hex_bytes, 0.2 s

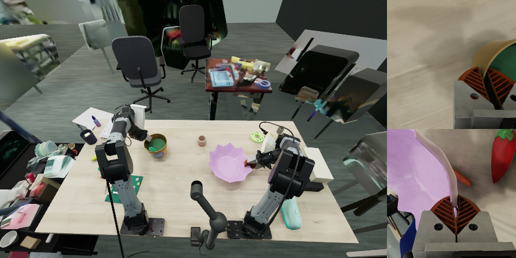R 281 779 405, -66 75 7, 74 67 -12, 5. L -293 757 571, 23 94 26, 91 -11 -40, 6. Camera 877, -1 75 66, 100 1 0

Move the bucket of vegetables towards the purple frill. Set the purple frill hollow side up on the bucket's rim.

800800800800800800FFF7AF9737FE7F87E87F0FFF
